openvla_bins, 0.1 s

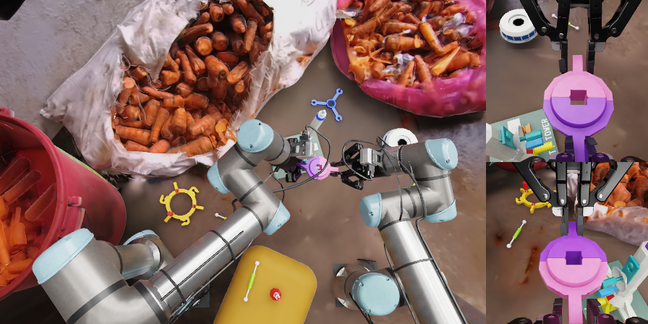R 280 23 1035, -62 14 77, 9 -97 24, 26. L 176 13 1032, 50 24 83, -7 97 -24, 13. Camera 1265, 0 -24 -97

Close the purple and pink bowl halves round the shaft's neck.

128 128 128 128 128 128 1 128 128 128 128 128 128 1
